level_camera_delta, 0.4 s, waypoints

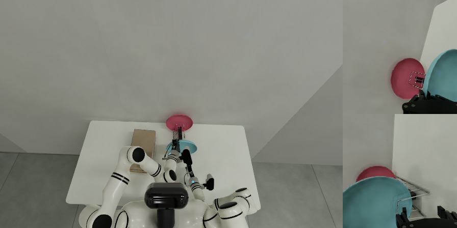R 124 1222 448, -18 45 87, 10 89 -44, 66. L 59 1063 536, 19 52 84, 28 79 -55, 4. Camera 1300, 2 82 57, 100 -2 0

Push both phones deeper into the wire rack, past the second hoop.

R500500500500500500501 L500540499497500500496
